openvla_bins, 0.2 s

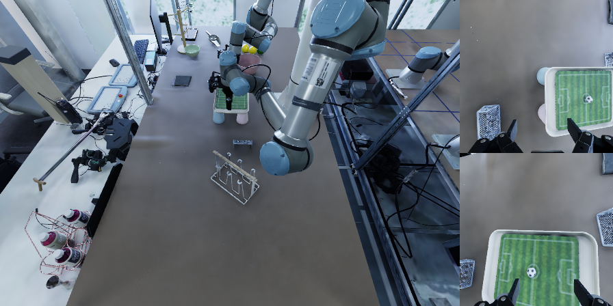R 0 -459 1342, -16 75 65, 1 -65 76, 88. L -1 -278 1183, 2 41 91, 5 -91 41, 88. Camera 1004, -1 -58 -81

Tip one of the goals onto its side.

126 127 132 127 128 128 255 128 128 128 128 128 128 255
